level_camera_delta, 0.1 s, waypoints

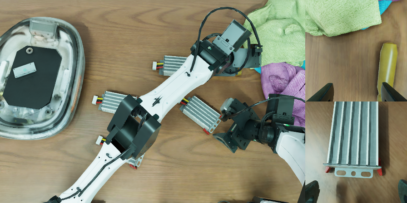R 219 869 233, -53 77 35, 59 4 81, 83. L 239 825 432, 43 80 43, 4 46 -89, 50. Camera 906, 1 94 33, 100 -1 0

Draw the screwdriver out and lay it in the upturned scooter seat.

R499500500500500500501 L498522495496500503501
